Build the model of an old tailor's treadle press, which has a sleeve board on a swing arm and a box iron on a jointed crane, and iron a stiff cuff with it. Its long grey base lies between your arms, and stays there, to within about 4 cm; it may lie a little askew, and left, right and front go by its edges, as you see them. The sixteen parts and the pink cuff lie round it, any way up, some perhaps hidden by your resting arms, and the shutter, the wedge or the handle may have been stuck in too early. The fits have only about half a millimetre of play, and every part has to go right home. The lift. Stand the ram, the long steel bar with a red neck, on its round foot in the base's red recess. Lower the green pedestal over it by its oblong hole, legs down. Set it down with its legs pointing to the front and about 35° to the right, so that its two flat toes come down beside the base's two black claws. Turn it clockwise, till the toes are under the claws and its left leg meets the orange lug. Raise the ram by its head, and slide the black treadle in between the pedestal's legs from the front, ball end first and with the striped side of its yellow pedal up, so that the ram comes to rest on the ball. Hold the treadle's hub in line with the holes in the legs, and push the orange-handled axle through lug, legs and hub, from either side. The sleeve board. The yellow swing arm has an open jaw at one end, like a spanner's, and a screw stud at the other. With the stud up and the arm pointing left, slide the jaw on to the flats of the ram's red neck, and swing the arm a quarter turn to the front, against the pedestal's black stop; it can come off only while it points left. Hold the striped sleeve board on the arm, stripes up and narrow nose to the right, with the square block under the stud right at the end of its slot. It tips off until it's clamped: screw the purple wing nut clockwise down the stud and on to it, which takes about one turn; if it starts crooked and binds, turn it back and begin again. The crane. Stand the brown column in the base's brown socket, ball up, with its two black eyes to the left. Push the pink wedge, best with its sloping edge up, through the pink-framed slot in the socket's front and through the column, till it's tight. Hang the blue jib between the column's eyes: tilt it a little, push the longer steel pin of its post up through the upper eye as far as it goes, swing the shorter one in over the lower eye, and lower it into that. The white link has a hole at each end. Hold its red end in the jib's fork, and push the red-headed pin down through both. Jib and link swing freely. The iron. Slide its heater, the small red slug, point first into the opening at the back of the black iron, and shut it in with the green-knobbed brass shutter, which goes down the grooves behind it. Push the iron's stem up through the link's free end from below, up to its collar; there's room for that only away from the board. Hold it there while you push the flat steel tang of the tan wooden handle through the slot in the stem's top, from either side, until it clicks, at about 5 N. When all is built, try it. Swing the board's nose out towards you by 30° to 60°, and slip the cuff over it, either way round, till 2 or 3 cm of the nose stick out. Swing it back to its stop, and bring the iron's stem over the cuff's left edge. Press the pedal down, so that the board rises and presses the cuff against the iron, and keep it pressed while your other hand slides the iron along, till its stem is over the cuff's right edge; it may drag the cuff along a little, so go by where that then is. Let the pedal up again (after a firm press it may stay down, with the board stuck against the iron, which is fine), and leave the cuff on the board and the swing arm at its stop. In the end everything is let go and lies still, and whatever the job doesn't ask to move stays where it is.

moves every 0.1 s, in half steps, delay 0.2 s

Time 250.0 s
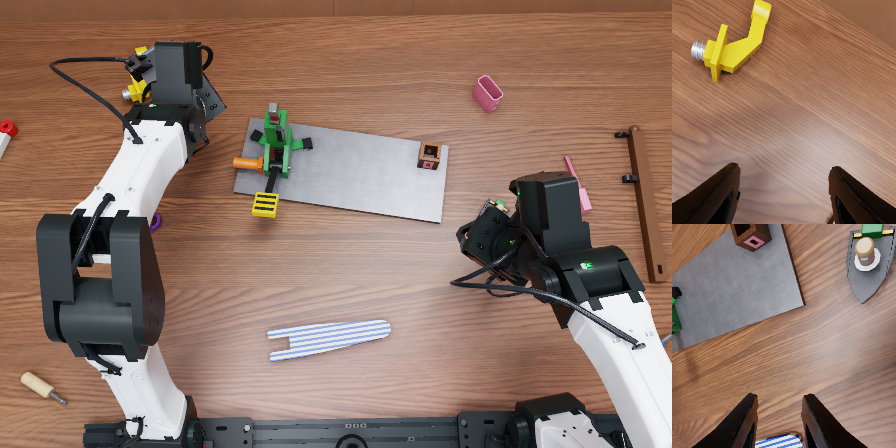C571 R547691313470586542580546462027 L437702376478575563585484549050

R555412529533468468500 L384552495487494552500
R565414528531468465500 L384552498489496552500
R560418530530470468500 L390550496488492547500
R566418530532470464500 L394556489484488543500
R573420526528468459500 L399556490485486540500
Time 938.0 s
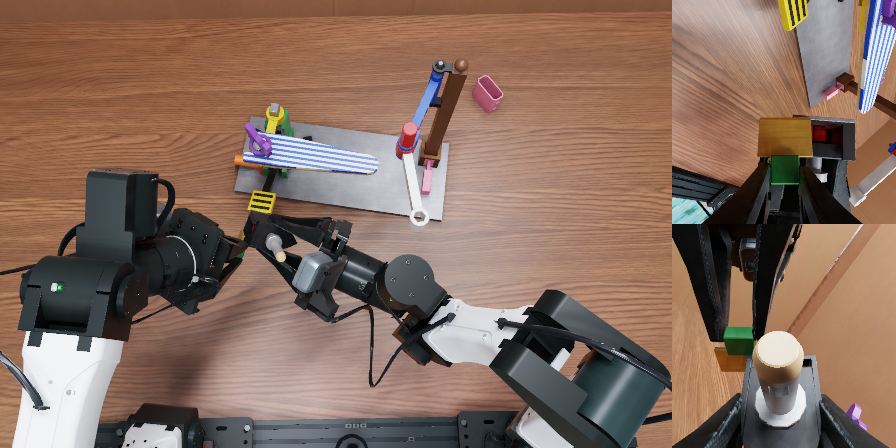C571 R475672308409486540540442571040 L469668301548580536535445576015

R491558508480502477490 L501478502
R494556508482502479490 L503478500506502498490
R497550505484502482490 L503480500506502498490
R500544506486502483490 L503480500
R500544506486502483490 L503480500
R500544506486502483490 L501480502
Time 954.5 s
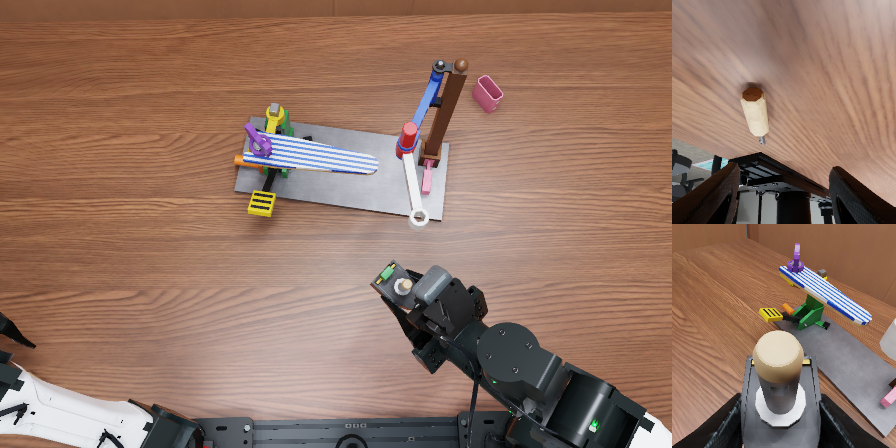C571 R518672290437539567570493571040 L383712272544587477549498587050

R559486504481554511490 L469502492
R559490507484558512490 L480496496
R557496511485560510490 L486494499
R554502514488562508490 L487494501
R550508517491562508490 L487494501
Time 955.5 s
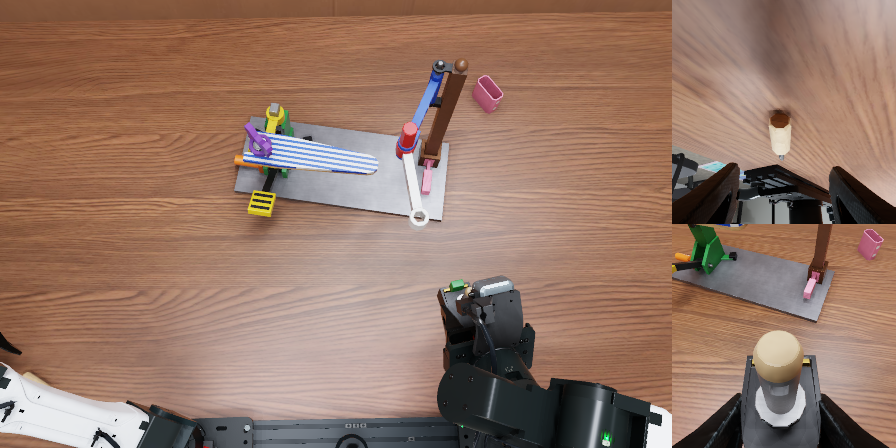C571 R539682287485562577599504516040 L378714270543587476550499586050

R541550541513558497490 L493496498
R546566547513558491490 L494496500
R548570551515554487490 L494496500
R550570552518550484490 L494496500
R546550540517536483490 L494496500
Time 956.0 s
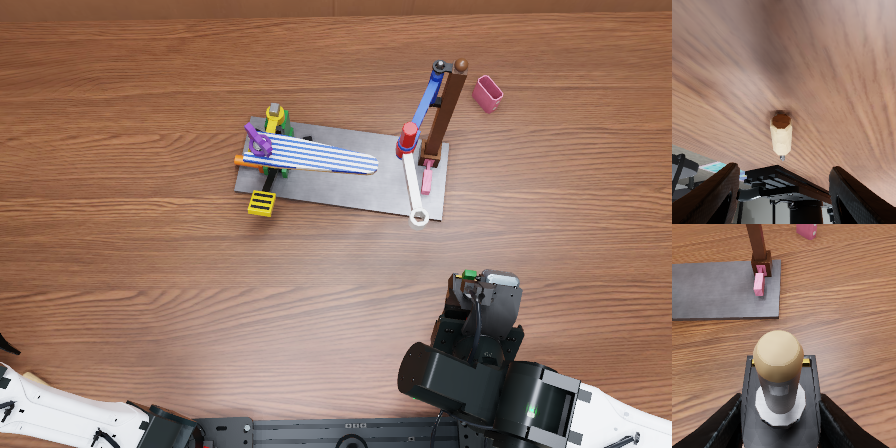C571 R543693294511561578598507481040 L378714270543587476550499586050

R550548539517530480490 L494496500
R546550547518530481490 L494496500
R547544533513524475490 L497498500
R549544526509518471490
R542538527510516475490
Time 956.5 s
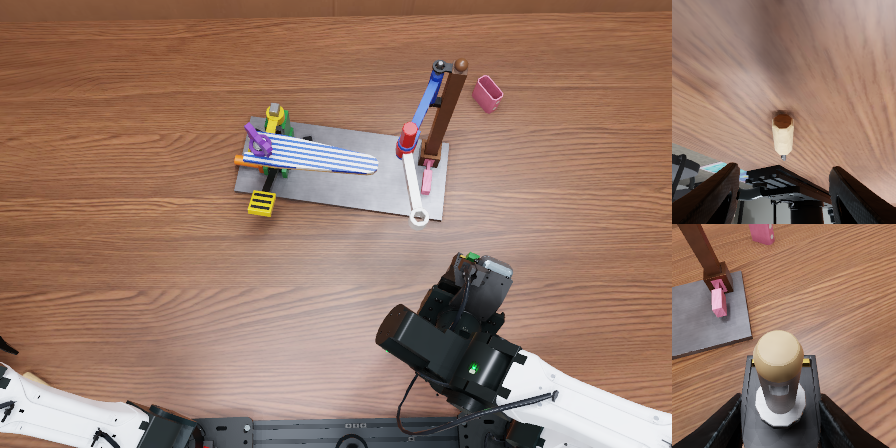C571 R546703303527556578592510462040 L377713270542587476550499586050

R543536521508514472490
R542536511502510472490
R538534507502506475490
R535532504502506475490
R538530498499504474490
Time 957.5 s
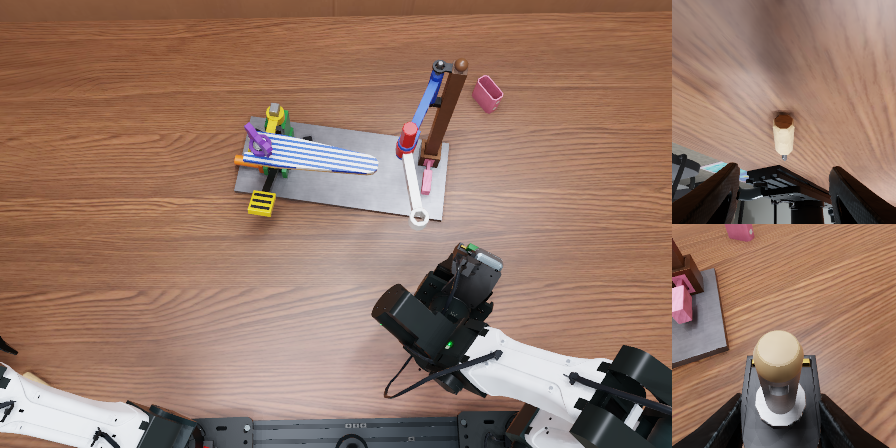C571 R548716310535551579589509455040 L377713270542587476551499586050

R535516491500504479490
R535510491500504479490
R533506492501506480490
R535506491501506480490
R532504491501506480490
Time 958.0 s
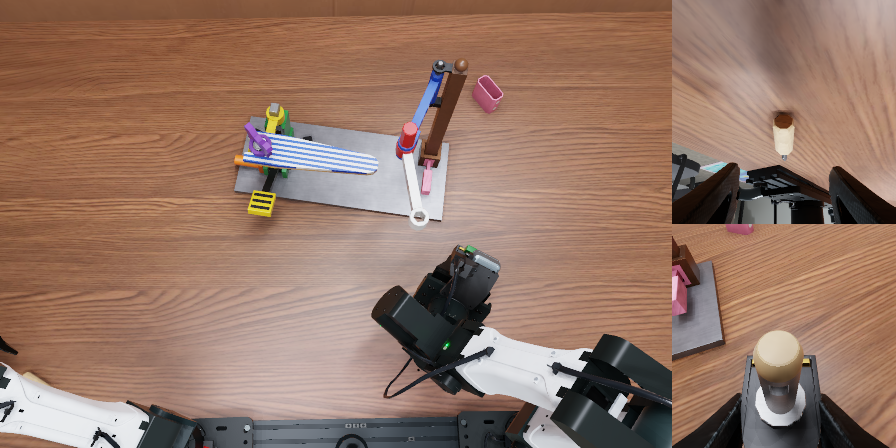C571 R549718310535551579589508455040 L377713270542587476551499586050

R532504491500506482490
R532504491500504482490
R529504493501504483490
R529504493501504483490
R530504492501506483490
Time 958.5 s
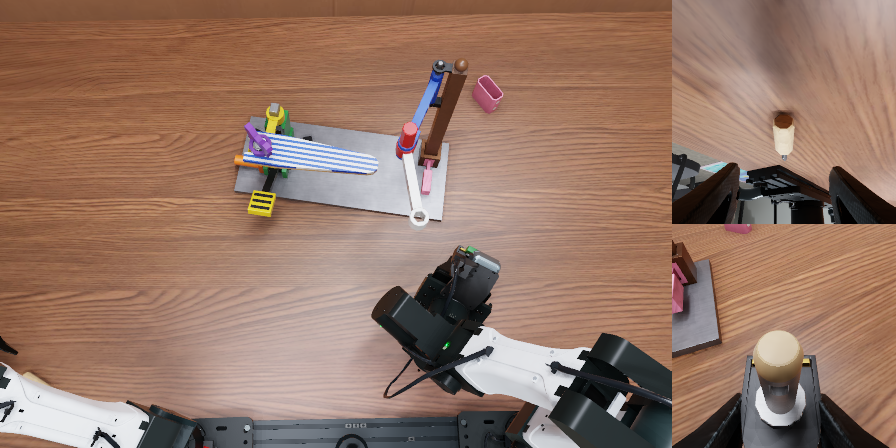C571 R549718310536551578589507455040 L377713270542587476551499586050

R530504492501506483490
R530504492501504483490
R530504492501504483490
R530504492501504483490
R530504492500506482490
R530504492500506482490
R530504492501504483490
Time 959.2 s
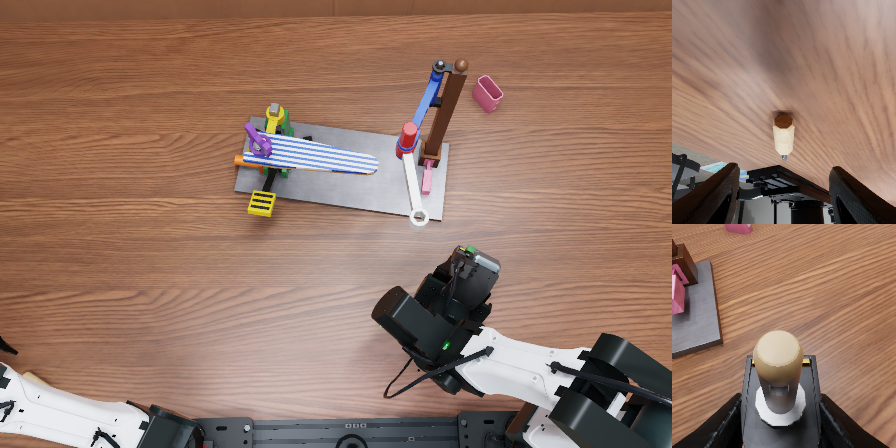C571 R549718310536551579589507455040 L377713270542587476551499586050

R529502493502504485490
R529502493501504483490
R530504492501506483490
R530504492501506483490
R530504492501504483490
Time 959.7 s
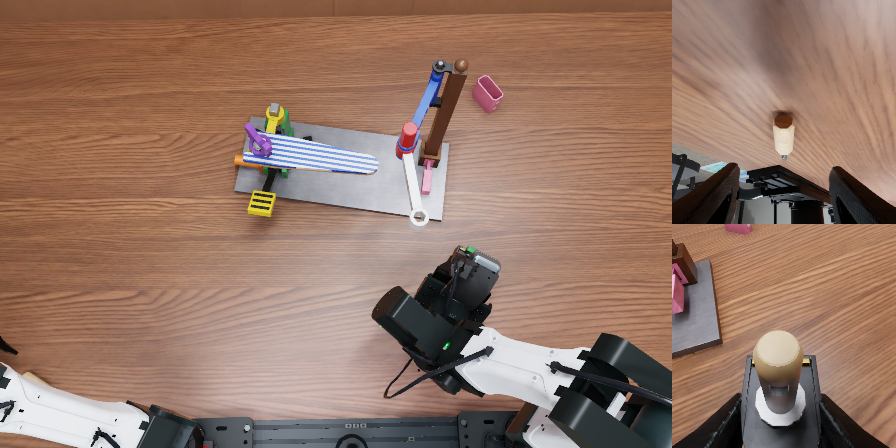C571 R549718310536551579589507455040 L377713270542587476551499586050

R530502492501504483490
R530504492500504482490
R530504492501506483490
R519500494502504490490 L506516495
R507498496503502495490 L513530491
R512502495502502493490 L522542486
R514504495502504490490 L530540482
R517504495502504490490 L524530485499500496500
R520506496502504487490 L521522487
R523508496501504486490 L516520488
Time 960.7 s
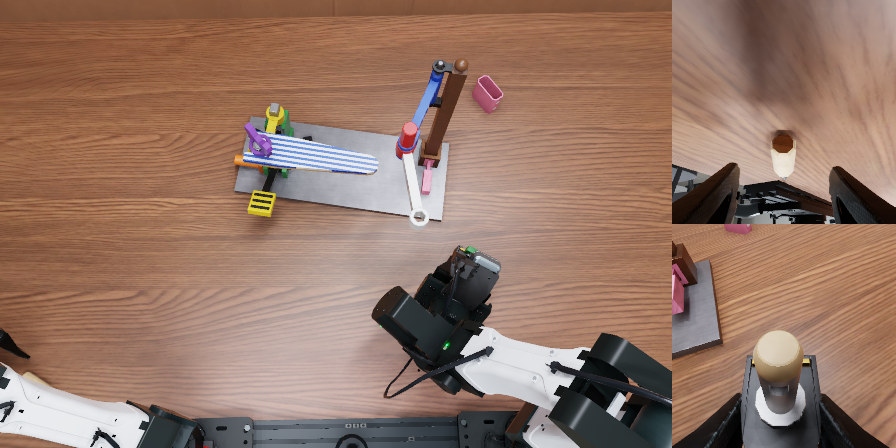C571 R549718310536551578589508454040 L379720269543587476550499586050

R526510493501504483490 L516520488
R526510493501504483490 L515516490
R529510491500504482490 L515516490
R533510489500504479490 L516516491
R533510489500504479490 L516514491
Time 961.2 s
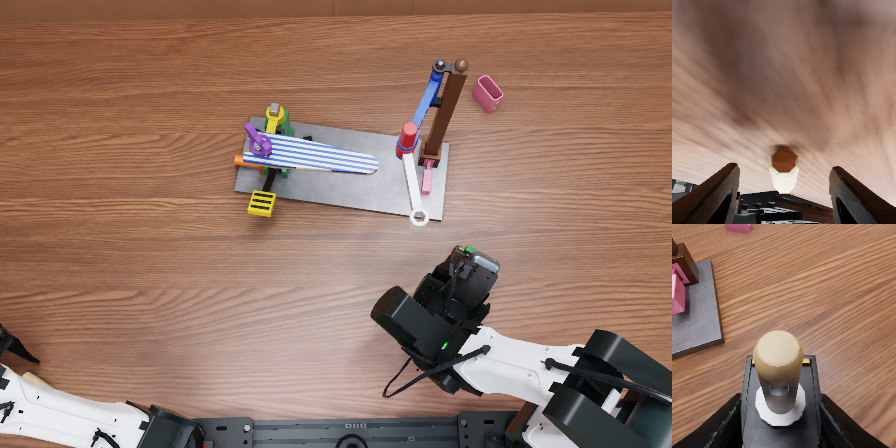C571 R548719310535551579589509454040 L381723268543587476550500587050

R533510489500504479490 L512510492
R533508489501504480490 L510506494
R532506491501504480490 L508504493
R533504489501504480490 L508504493
R532504491501504480490 L508502493
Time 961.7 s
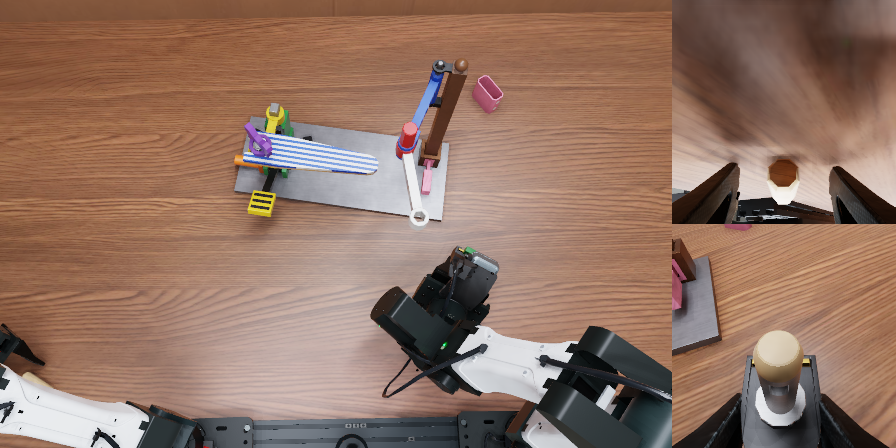C571 R549720310536551579589508454040 L382725267543587476550500587050

R532504491501504480490 L509502495
R532504491501504480490 L509502495
R532504491501504480490 L509502495
R532504491501504480490 L509502495
R526502493501504483490 L509502495
R516498497501502489490 L505500496
R510498499500502494490
R507498499
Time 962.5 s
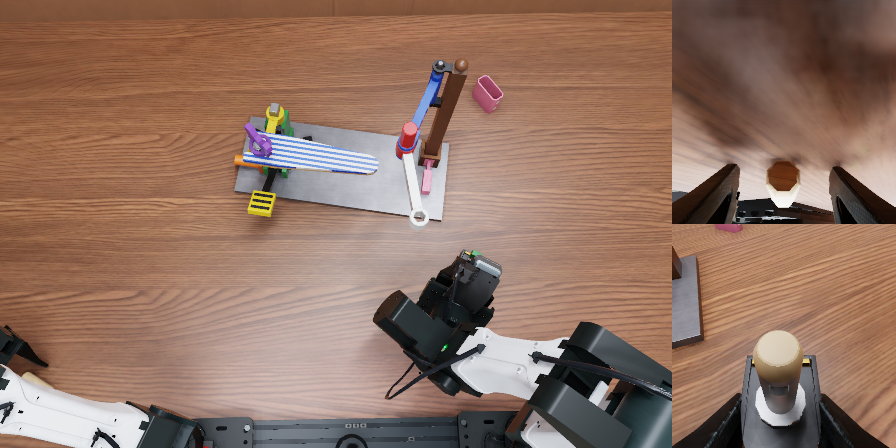C571 R552720309540548578589502454040 L383726267544586475550499587050

R507500499
R506500498
R506500498
R506500498
R506500498
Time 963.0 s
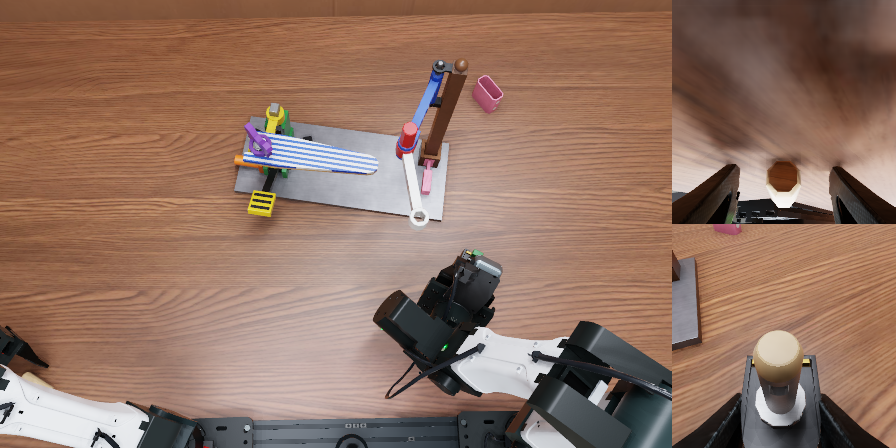C571 R552720309540547578588502453040 L383725267544586475550499586050

R506500498
R506500498
R506500498
R504500499
hold
L500500503500500500460
L501500502500500500460
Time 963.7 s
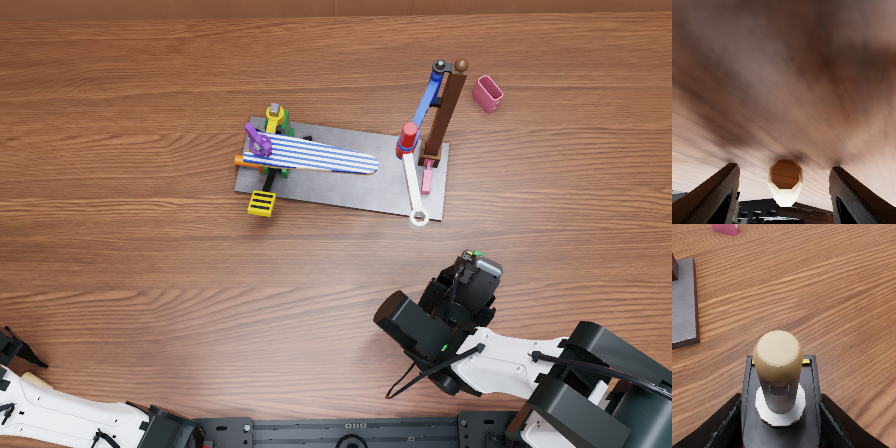C571 R552720309541547578588501453040 L383725266543587476550499586050

L500500500500500500471
L500500500500500500484
L501500502500500500485
L500500503500500500485
hold
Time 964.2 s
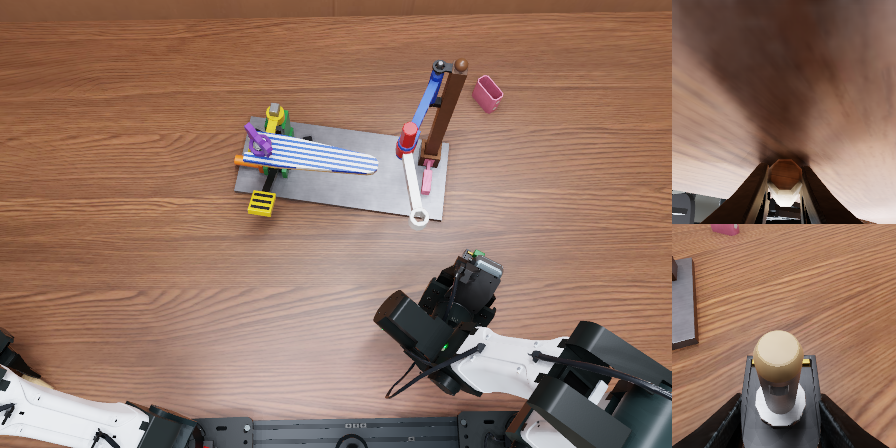C571 R553720309541547578588501453040 L383725266543587476550499586016

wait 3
R502504499
R502508499
R502512499
R498514501
R498516501
R498516501
R498510501
R498506501
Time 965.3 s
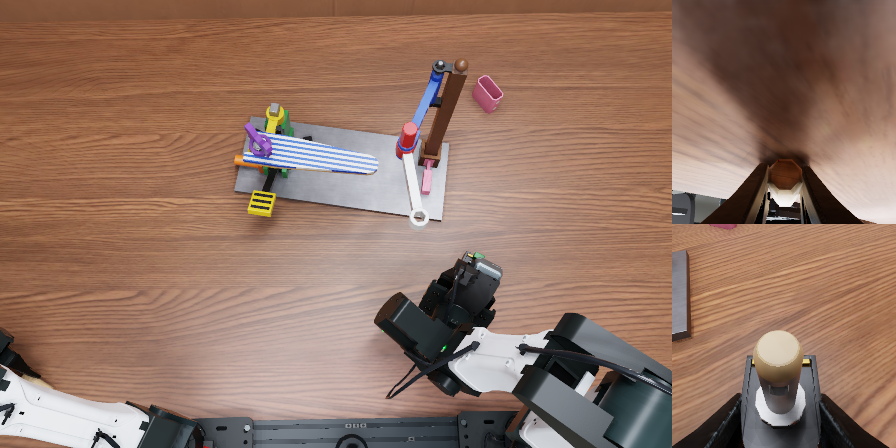C571 R553723309541547578588500453040 L383725266543587476550499586016

R498504501
R498506501
R497506500
R497506500
R497506500
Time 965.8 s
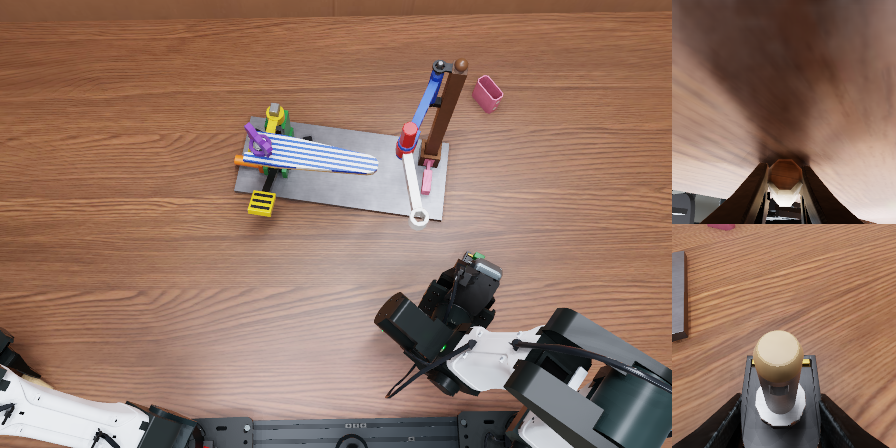C571 R553723309542546578588501452040 L383725266543587476550499586016

R497506500
R497506500
R497506500
R497506500
R500500500500500500490
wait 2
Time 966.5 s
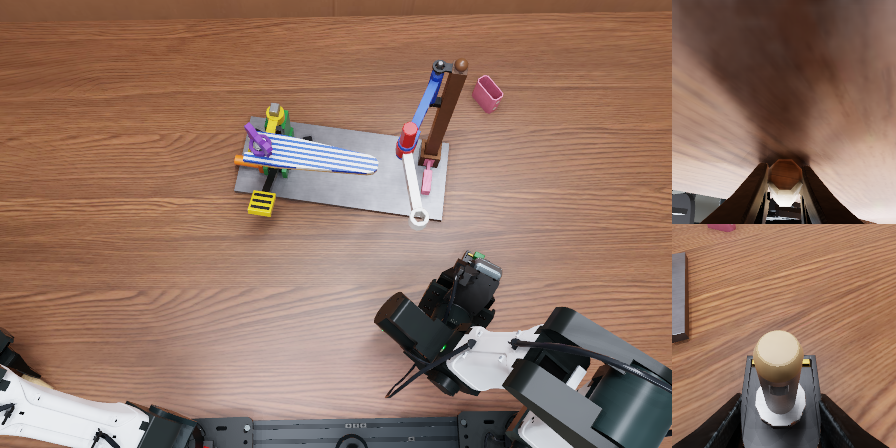C571 R553723309542546578588501452040 L383725266543587476550499586016

hold
R500500500500500500536 L500478500
R500500500500500500536 L502458499
R500500500500500500528 L511446509
L517442520501498507490
R495494494 L534454539502494514490
R494486490 L553466555502488517490
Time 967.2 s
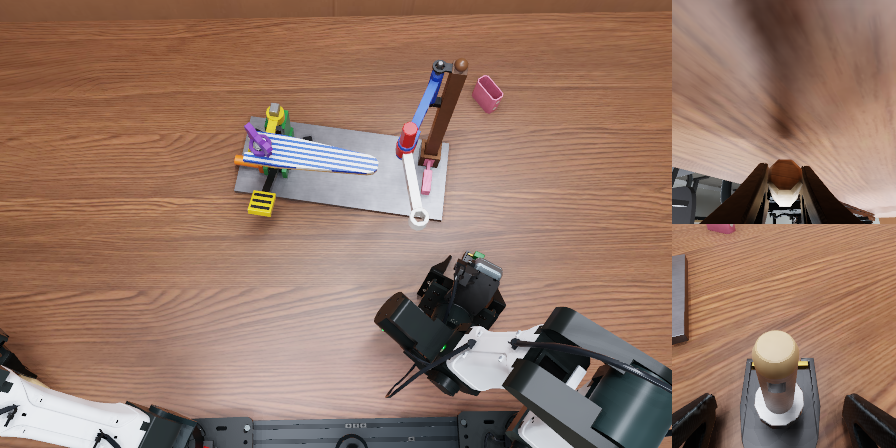C571 R553723309542545578588500452074 L384719266544586475550500587016

R488480492 L560482551501486513490
R473472500509500513500 L568492550501482510490
R469470501509500513500 L573498550501480510490
R467466502510500515500 L581498554504478510490
R466462501509500516500 L584496557505476509490
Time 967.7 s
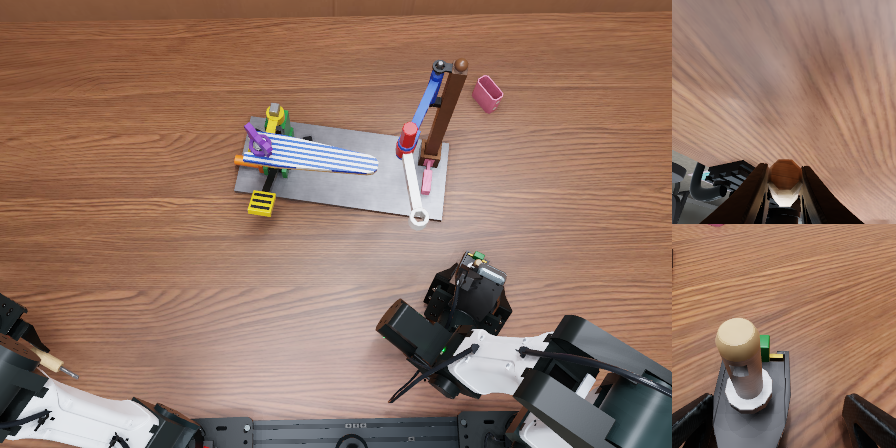C571 R556722305545546576588493452074 L393713277534591477546505589016

R466462498509500516500 L586498552505474506490
R465460496510500518500 L587500551504474505490
R467470502510500518500 L565500531503478500490
R469466501510502518500 L568502529504478499490
R469462495508502515500 L573504532504478499490
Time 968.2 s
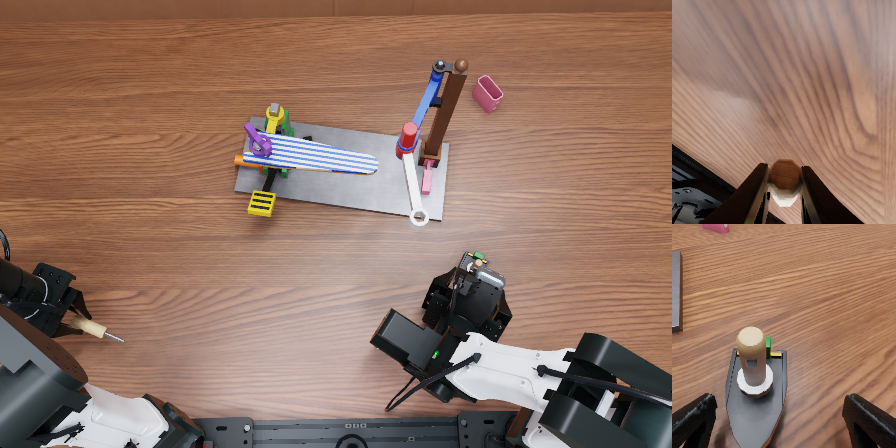C571 R554717303545546577588494453074 L407712288529595484536505593016

R465456493510500518500 L590502539504478499490
R466466501513500521500 L566502527503480497490
R470466499507502520500 L567504521503478495490
R476464497502502517500 L575506525503478492490
R475458495499500523500 L593506530503480492490
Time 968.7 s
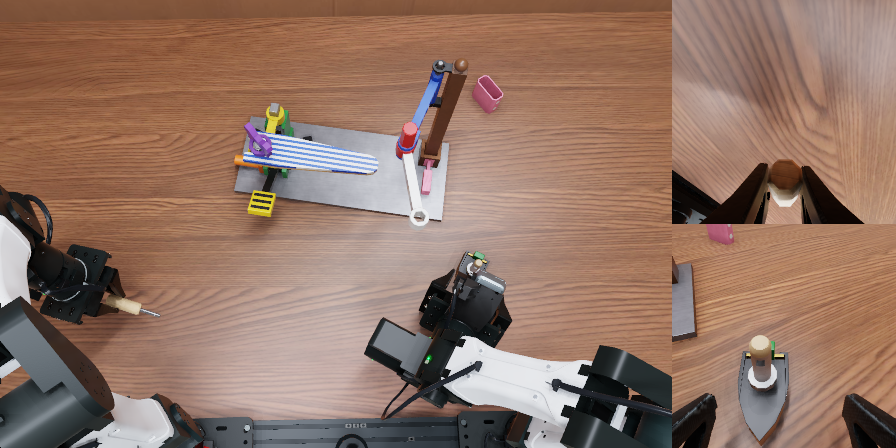C571 R553712301545546576588493452074 L418711295527596492526501597016

R473472497499500523500 L570504519502482490490
R478474496490500522500 L570506513501482489490
R482474495480500523500 L575508516501480489490
R485468495476498527500 L594508522501482486490
R483478499480496523500 L570506510498484489490
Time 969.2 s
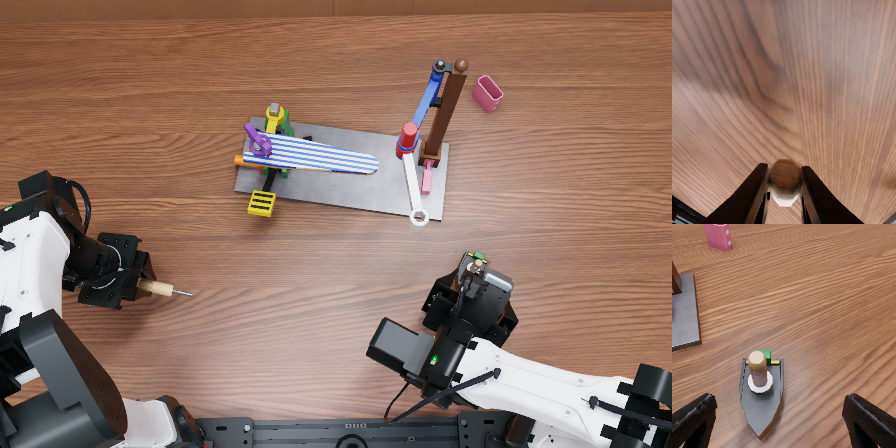C571 R553706299543551574587497451074 L431712301529596498518497598016

R486480496477494520500 L572508506495484486490
R489476494472494517500 L579510508497484484490
R489466494470496521500 L596510512497484481490
R482474497477494520500 L572506501495486486490
R483478496477494523500 L572506498491486484490
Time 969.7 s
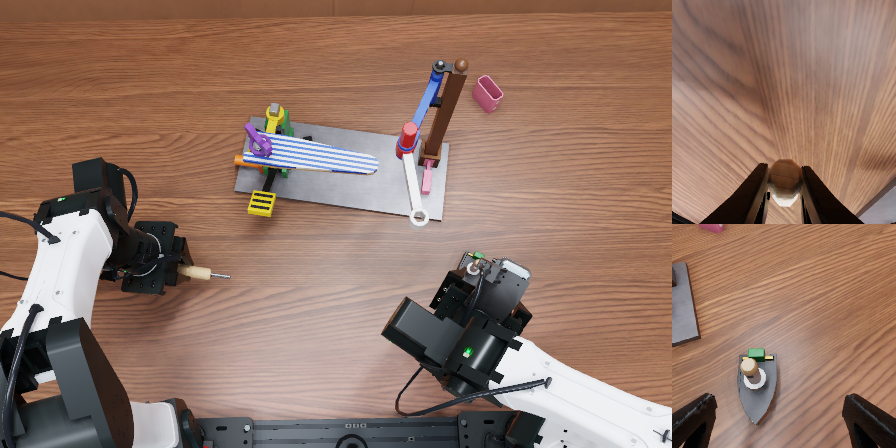C571 R555701299540564566587498450074 L445712307534594503511493599016

R486474493473494521500 L578510498493486483490
R488466495473494524500 L595512499491488481490
R479472497482492521500 L570512489488488484490
R482474495477490523500 L570514489487488482490
R486470493471492525500 L577522491487488482490
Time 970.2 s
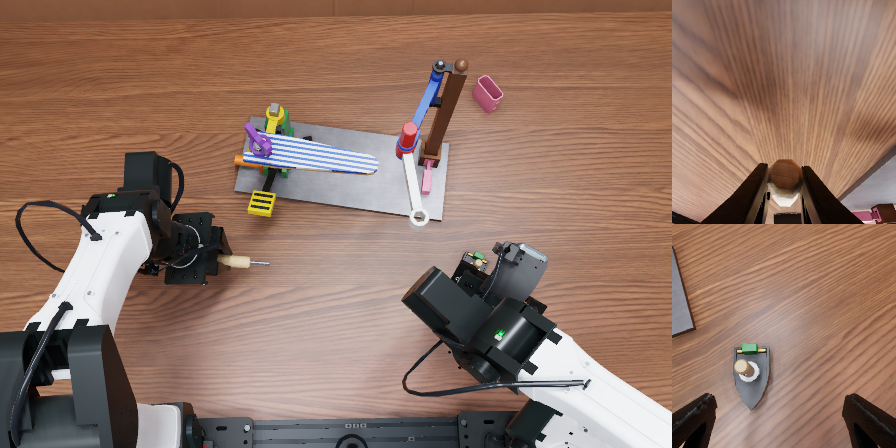C571 R556698298535575556586498449074 L458712310540592505505492600016

R485466498474492525500 L579524487484492482490
R479464497470490529500 L569536479481492485490
R482464495464488532500 L558548478481492487490
R482468500461488534500 L540556476482494492490
R476474503459486536500 L523562472482496495490
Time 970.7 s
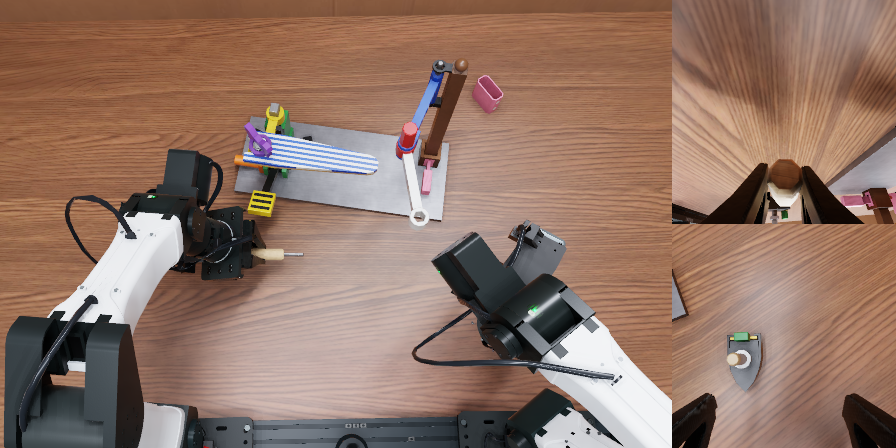C571 R559693297528588538585496447074 L472715313547588507499492600016

R473480505458486537500 L512548474486498496490
R471484509461486540500 L510532472486500496490
R469492516463486540500 L510520475489502496490
R470496521463486540500 L510520475492504497490
R470504526463488540500 L510520475492504497490
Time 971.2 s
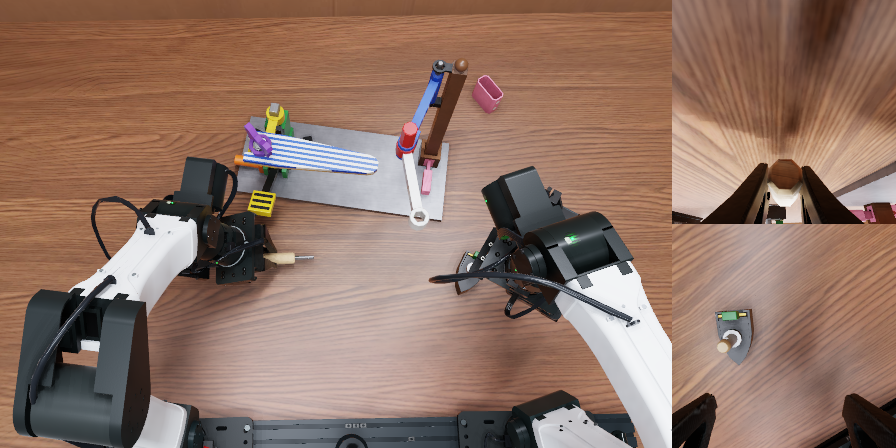C571 R561691298514599510585493448074 L474720313548587506496495600016

R471510534466490540500 L510520475492504497490
R469522540468492539500 L510518475490504498490
R471528546468494539500 L509518476490504498490
R471536552468494539500 L510518478492504497490
R472538553469496538500 L510518478492504497490
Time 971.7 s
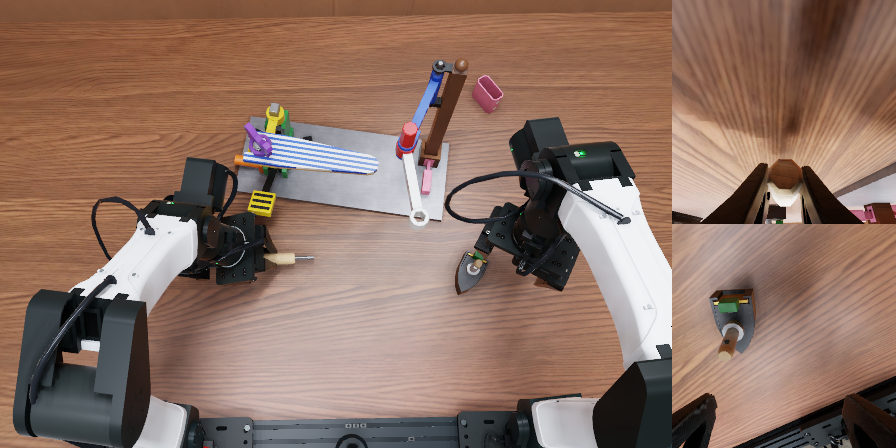C571 R561698304498598480587492451074 L474720313548587506496495600016

R472524541482498531500 L509518476492502497490
R473518537488498529500 L509518476492502497490
R473512537493500525500 L509518476492504497490
R478514538491502524500 L510518478492504497490
R477508525493502519500 L510518478492504497490
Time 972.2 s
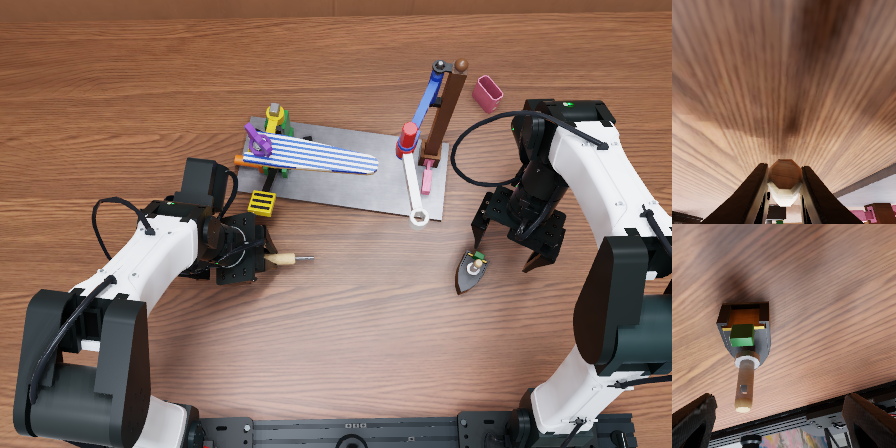C571 R560706311486592462588495453074 L474720312548587506496496600016

R479504524498502515500 L510518478492502497490
R479500524500502516500 L510518478492502497490
R479502524499502514500 L509518476492504497490
R479502521499504514500 L509518476490504498490
R480502520499504514500 L509518476490504498490
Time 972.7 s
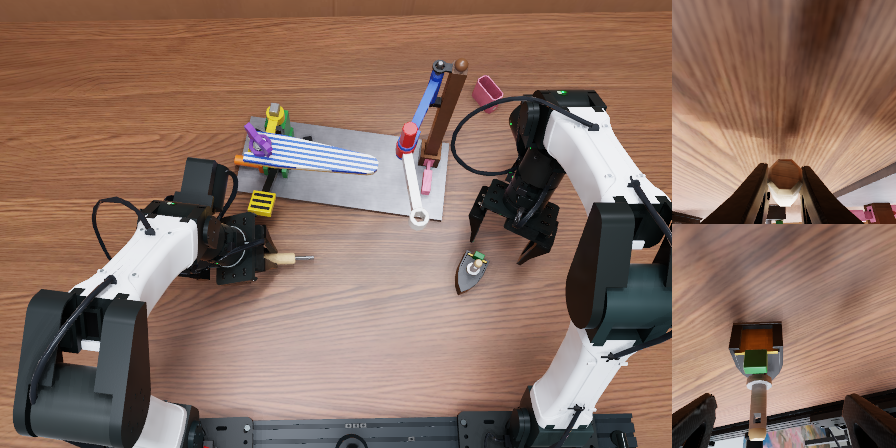C571 R560710313483589458589495454074 L474720313548587506496495600016

R482502521499504514500 L509518476492504497490
R481502524499504514500 L509518476492504497490
R480500520501504513500 L509518476490504498490
R479494516501504513500 L509518476490504498490
R481490514502504511500 L509518476490504498490
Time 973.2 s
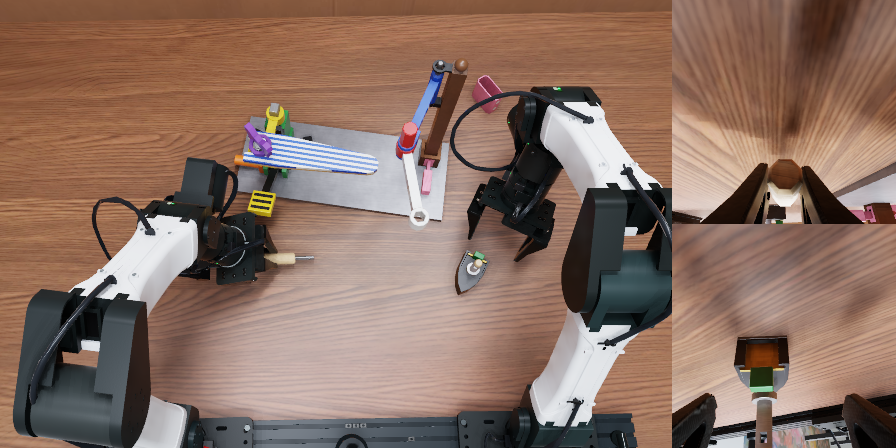C571 R560713315482588455589495454074 L474720313548587506496495600016

R481490514502504511500 L509518476492504497490
R479490513502504511500 L509518476492504497490
R481490511502504511500 L508516479492502497490
R481490511502504511500 L508514482493502498490
R481492511502504511500 L507514483493502498490
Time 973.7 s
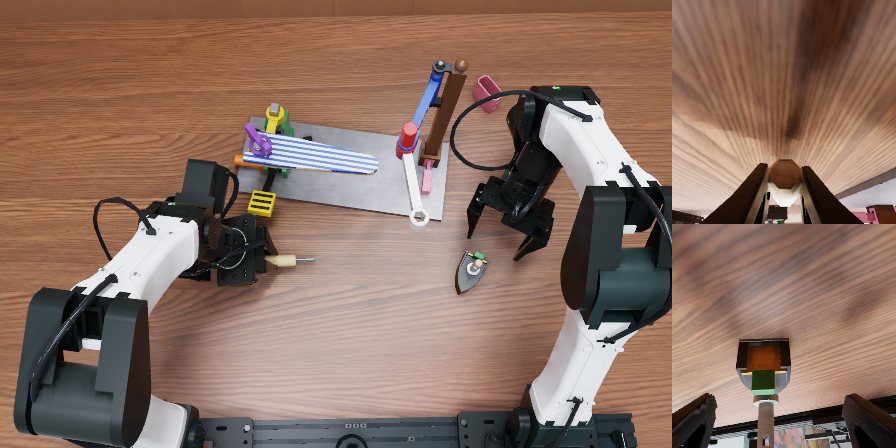C571 R560713315481587455589496454074 L474721312549587505496496600016

R481490511502504511500 L505512482493502498490
R481490511502504511500 L504512483493502498490
R481490511502504511500 L505512485493502498490
R481492511502504511500 L505512485493502498490
R481492511502504511500 L505512485493502498490
R484492512502504509500 L505512485495502497490
R487494509501504507500 L505512485495502497490
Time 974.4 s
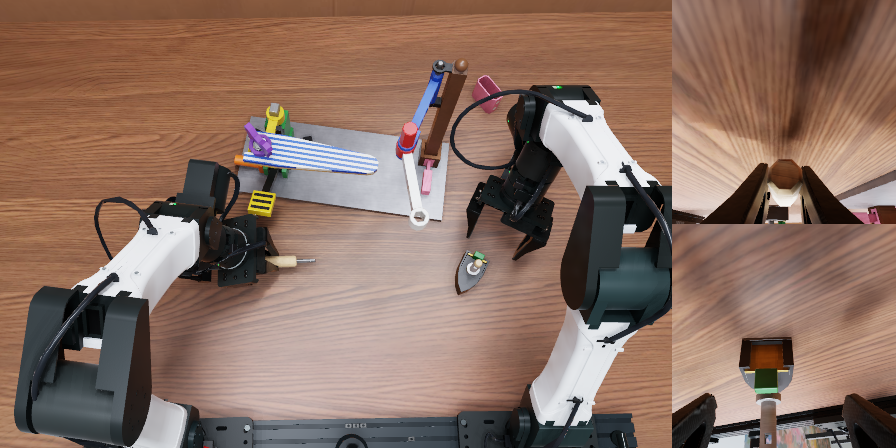C571 R559713316480587456589497454074 L474721312549587504497497600016

R487494509501504507500 L505510485
R488494508501502507500 L504508486
R488494508501502507500 L502508487
R488494508501504507500 L504508489
R487494509501504507500 L504508489
R488494508501504507500 L502508487
R488494508501504507500 L504508489
R488494508501502507500 L504508489
R488494508501502507500 L502510487
R488494508501502507500 L502508487
R488494508501504507500 L502508487
R488494508501504507500 L502510493
R490496506 L502512496497500500490
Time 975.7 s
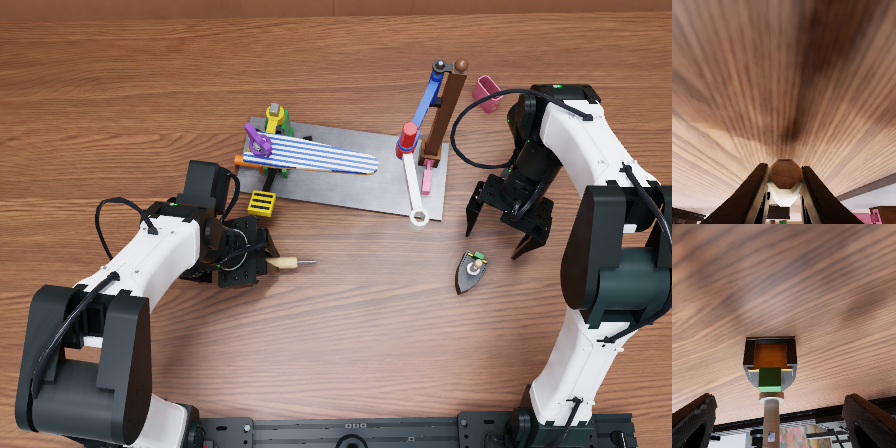C571 R559712316479587456589498454074 L474721311549587504497498600016

R491496505 L500516494
R492496507 L502518493
R494496505 L504524489
R494498502 L502528485
R494498502 L502522485494502500490
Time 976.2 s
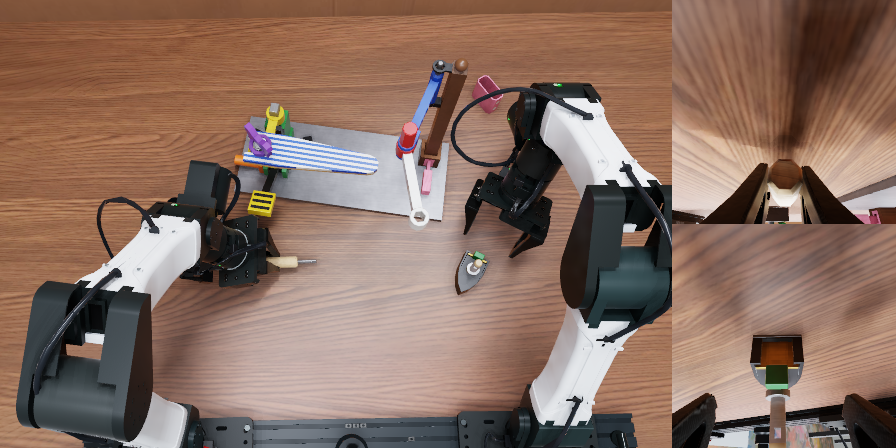C571 R558712317477587456588500453074 L475723312549587504497497600016

R496498501 L501516486494502500490
R496498501 L502510490
R496498501 L502508490
R496498501 L502508490
R496498501 L502508490
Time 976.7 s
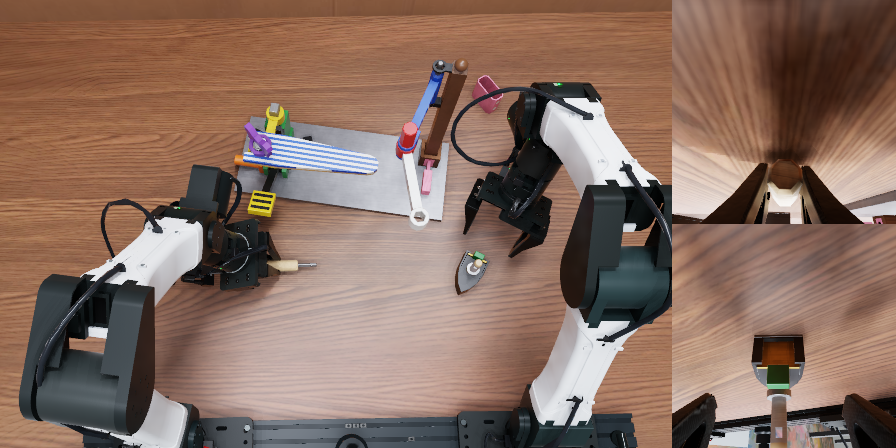C571 R558712317477587456588500453074 L475724311549587503497498600016

R497498503 L502508490
L502508490
L502508490
L502508490
L502504493
hold
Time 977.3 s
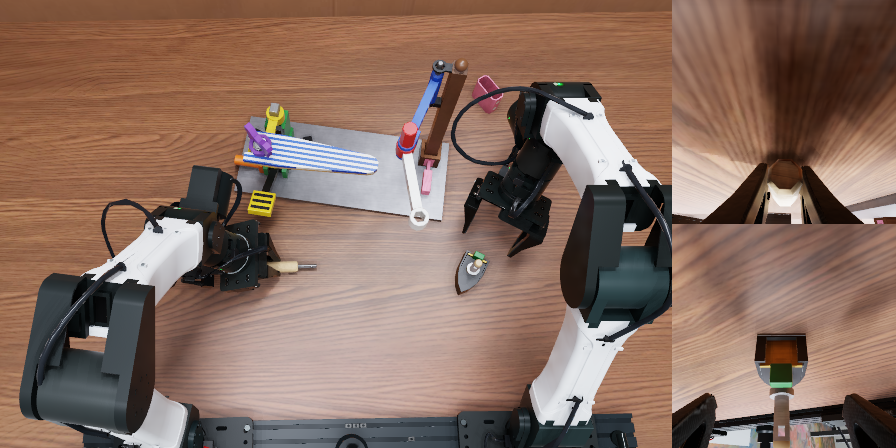C571 R558712317476587456588501452074 L475725310549587502497500600016

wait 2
R496516493 L500500500500500500536
R491532487 L500500500500500500536
R487544476 L500500500500500500524
R485548465493498498500
R485542465493500498500 L493490501
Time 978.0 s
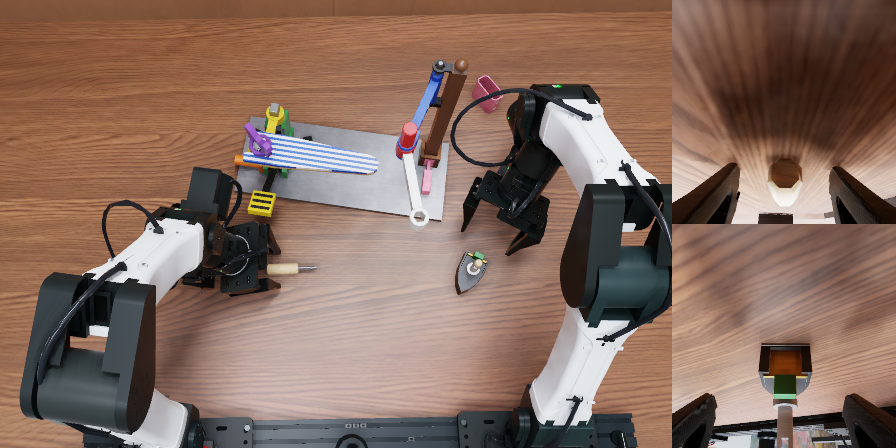C571 R557715317475587458588502452074 L475725310550587502497500600050

R482540468494498500500 L487478501
R484534469 L480464502
R486530472 L475450514507500499500
R489522475 L473438527516502500500
R492514478 L474434534520504498500
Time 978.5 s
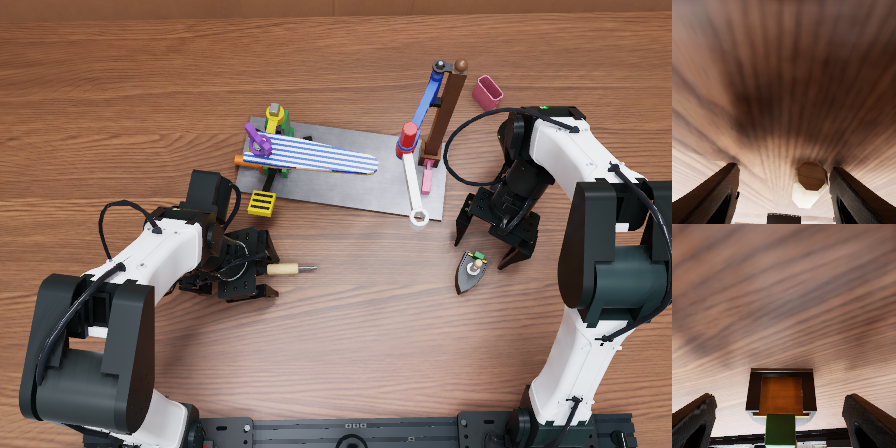C571 R556722314475587458588502453074 L473724306549587496498506600050

R493510483 L480442528528514499500
R491510484 L484450527537524500500
R493510483 L489458523541532501500
R493510483 L489464521541536501500
R494510484 L489470515541536501500
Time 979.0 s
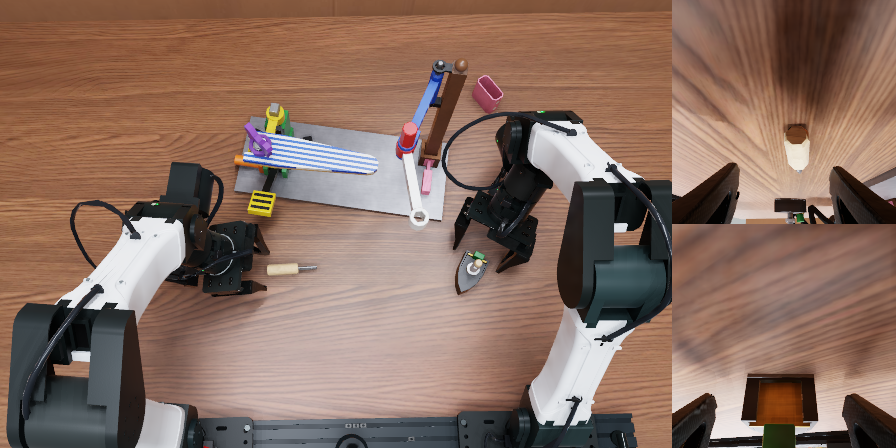C571 R556722313475587457588502452074 L470717308550587502508493599050

R492508485 L488474511541536501500
R492508485 L489476509541538501500
R492508485 L489478509542538503500
R492508485 L489480509542538503500
R492508485 L491480508542538503500
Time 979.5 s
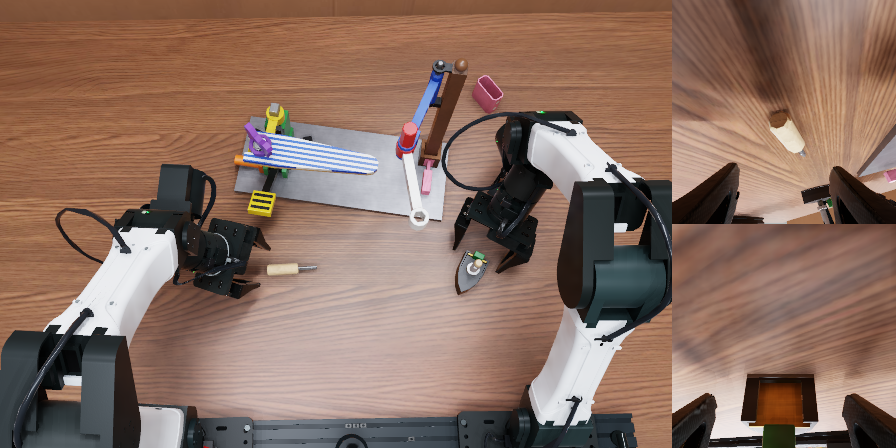C571 R556723313475587457588502452074 L470714309551586508529475592050

R494508487 L491480508541538501500
R498504491 L491480508541538501500
R499502496 L491480508542538503500
L491480508544540501500
L492480509544540501500
